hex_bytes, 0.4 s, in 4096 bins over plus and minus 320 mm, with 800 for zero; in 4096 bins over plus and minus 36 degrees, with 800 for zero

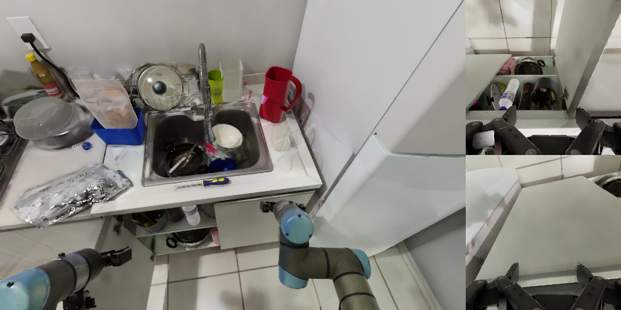R 171 823 372, 4 82 57, -100 0 7, 87. L -339 684 166, -4 89 45, -99 0 -11, 88. Camera 1106, 0 81 59, 100 0 0

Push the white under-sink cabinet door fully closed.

8207F07C8800800800000800800800800800800000
